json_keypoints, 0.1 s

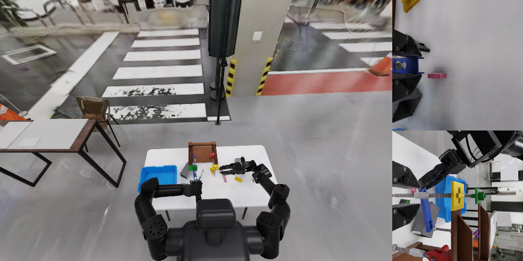R 492 -128 203, 1 96 -27, 100 -1 0, 24. L 455 76 76, 50 5 -86, -12 99 0, 26. Camera -84 47 1376, 65 1 -76, -2 -100 -3
{"right": {"points": [490.9, -243.4, 235.1, 469.9, -127.7, 202.6, 513.5, -127.9, 202.9]}, "left": {"points": [395.5, 69.5, 180.0, 452.8, 98.8, 76.1, 458.1, 53.4, 76.3]}}

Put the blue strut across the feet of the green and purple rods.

{"right": {"points": [490.8, -243.5, 235.0, 469.3, -127.8, 202.6, 513.9, -128.0, 202.8]}, "left": {"points": [395.8, 63.7, 176.5, 455.9, 78.7, 73.2, 457.7, 58.8, 73.3]}}
